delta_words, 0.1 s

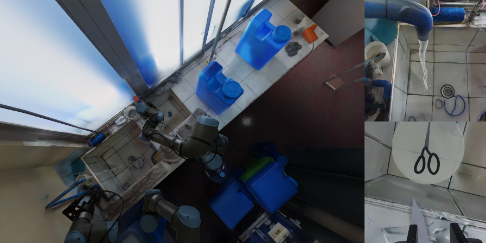R -281 1288 265, 0 100 -1, 82 -1 -57, 35. L -527 952 -264, -33 88 34, 73 1 68, 88. Camera 1378, 0 98 18, 100 0 0

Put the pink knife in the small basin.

R left 39 up 15 near 54 ccw 3 close 1
